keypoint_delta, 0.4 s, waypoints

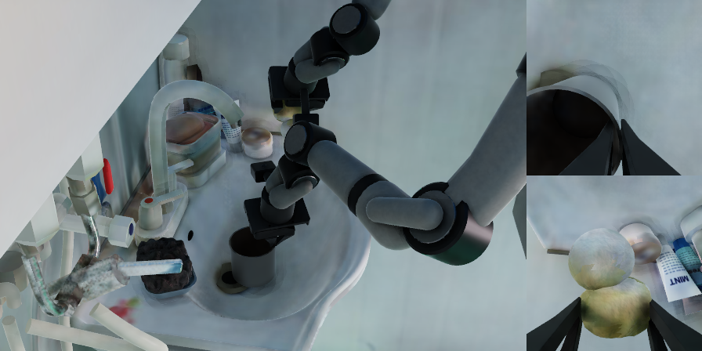R 49 566 1091, -16 83 53, -98 -8 -17, 48. L 18 745 923, -6 95 30, 97 -2 25, 6. Camera 830, 0 55 84, 100 0 0

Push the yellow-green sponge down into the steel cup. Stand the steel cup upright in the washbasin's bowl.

R499500500492500497514502502 L500506503492500500503500504
